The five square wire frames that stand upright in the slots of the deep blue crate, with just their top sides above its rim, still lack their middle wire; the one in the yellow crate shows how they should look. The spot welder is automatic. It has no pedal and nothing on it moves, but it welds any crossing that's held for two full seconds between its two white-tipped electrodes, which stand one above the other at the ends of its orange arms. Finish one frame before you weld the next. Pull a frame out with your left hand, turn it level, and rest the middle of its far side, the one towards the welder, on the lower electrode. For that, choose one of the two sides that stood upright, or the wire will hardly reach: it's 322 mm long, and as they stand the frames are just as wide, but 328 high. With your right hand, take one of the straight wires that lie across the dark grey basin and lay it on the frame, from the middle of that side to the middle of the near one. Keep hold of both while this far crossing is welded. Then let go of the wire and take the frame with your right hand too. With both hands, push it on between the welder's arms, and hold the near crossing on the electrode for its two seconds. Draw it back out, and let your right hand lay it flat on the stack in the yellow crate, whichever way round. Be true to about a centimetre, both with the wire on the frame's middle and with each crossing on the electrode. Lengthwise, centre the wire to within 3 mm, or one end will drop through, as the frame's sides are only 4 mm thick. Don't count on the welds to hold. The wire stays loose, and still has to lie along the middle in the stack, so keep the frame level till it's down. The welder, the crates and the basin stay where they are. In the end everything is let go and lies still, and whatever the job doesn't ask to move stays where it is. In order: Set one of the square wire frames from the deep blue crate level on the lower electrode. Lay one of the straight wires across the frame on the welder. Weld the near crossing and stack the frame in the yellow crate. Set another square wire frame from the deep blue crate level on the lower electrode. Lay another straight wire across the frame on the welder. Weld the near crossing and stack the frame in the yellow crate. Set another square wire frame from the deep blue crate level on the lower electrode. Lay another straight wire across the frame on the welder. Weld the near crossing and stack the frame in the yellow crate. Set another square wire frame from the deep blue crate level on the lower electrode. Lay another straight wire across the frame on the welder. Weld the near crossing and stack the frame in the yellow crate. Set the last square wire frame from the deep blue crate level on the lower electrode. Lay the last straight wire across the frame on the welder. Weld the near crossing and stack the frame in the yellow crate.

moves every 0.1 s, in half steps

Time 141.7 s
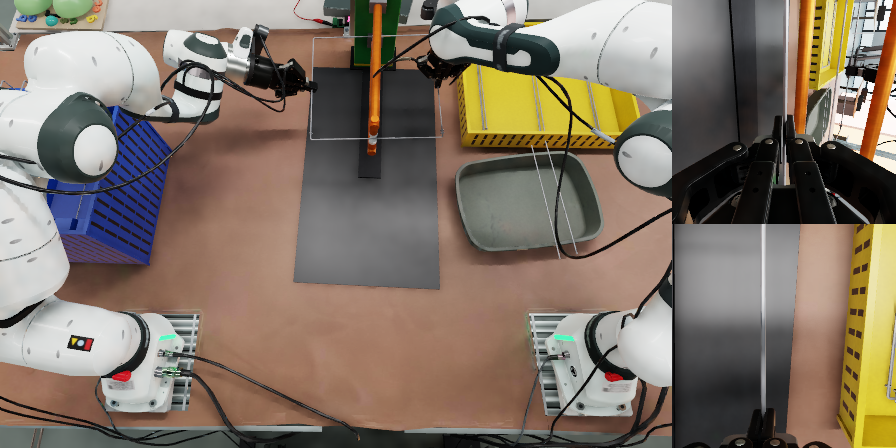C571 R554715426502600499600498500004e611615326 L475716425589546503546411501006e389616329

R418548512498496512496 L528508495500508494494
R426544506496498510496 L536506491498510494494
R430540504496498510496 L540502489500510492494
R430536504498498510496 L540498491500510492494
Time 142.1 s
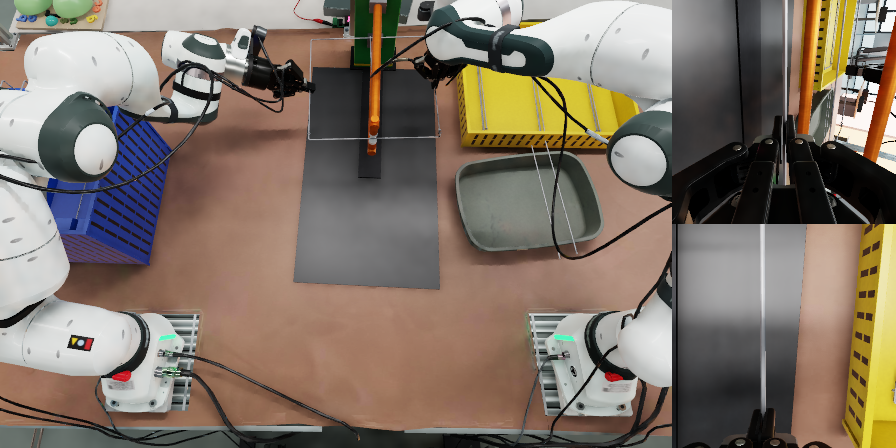C571 R553717426502600499600498500004e610616327 L474717426588547503547412502006e388616330

R430534504498498510496 L540498491500510492494
R430534504498498510496 L540498491500510492494
R430534504498498510496 L540498491500510492494
R430534504498498510496 L540498491500510492494
R430534504498498510496 L540498491500510492494
R430534504498498510496 L540498491500510492494
R430534504498498510496 L540498491500510492494
R430534504498498510496 L540496491500510492494
R430534504498498510496 L540496491500510492494
R430534504498498510496 L540496491500510492494
R430534504498498510496 L540496491500510492494
R430534504498498510496 L540496491500510492494
R430534504498498510496 L540496491500510492494
R430534504498498510496 L540496491500510492494
R430534504498498510496 L540496491500510492494
R430534504498498510496 L540496491500510492494
R430534504498498510496 L540496491500510492494
R430534504498498510496 L540496491500510492494
R430534504498498510496 L540496491500510492494
R430534504498498510496 L540496491500510492494
R430534504498498510496 L540496491500510492494
R430534504498498510496 L540496491500510492494
R430534504498498510496 L540496491500510492494
R430534504498498510496 L540496491500510492494
R430534504498498510496 L540496491500510492494
R430534504498498510496 L540496491500510492494
R430534504498498510496 L540496491500510492494
R434532503498498510496 L546494491500510492494
R438530503498498510496 L550492489500510492494
R452524499498498510496 L566486487502510494494
R466520493500498512496 L580482484502510494494
R480514484500500512496 L595476474502510494494
R491510470500500512496 L605472466502512494494
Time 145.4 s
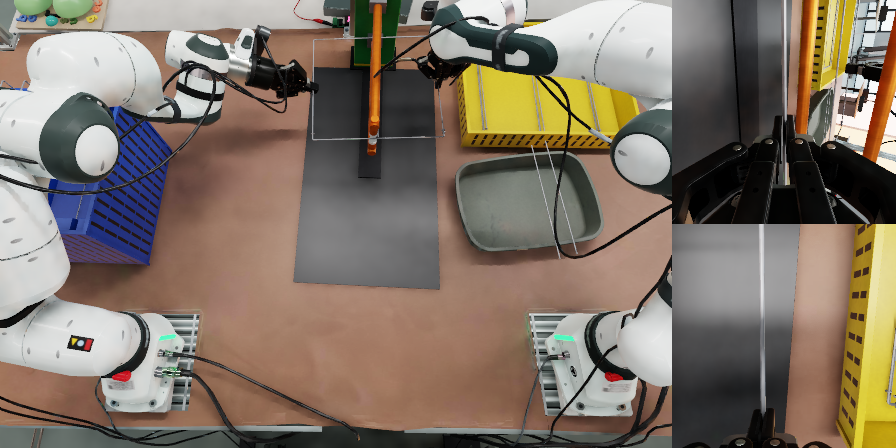C571 R556717426502600499600498501004e612615326 L477716425588547503547412501006e389616329

R483508448500500512496 L593472446502510494494
R472508427502502512496 L580472430502510494494
R458508401500502512496 L562474405502508494494
R451508381500502512496 L547474383502508494494
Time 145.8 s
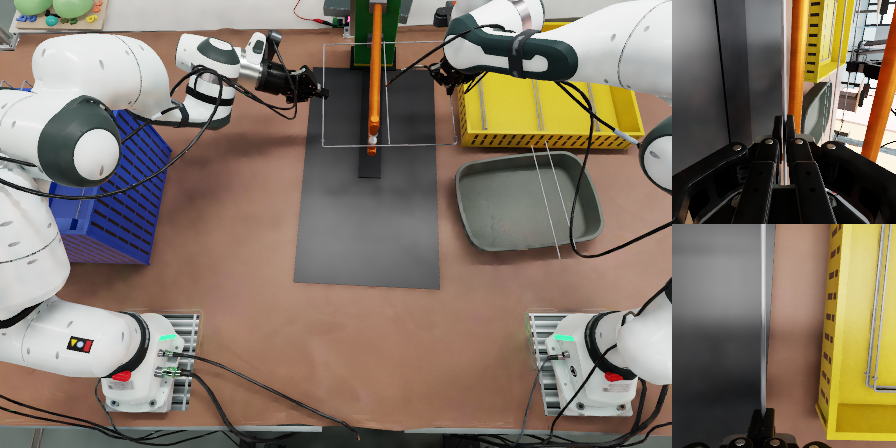C571 R562715419503600499600497500004e615607320 L483716418588547501547412501006e391614327

R447506357500504512496 L539472359504506496494
R445504343500504512496 L531470345504506496494
R448502333500504512496 L526468337504504498494
R448498329500504510496 L522468334504504498494
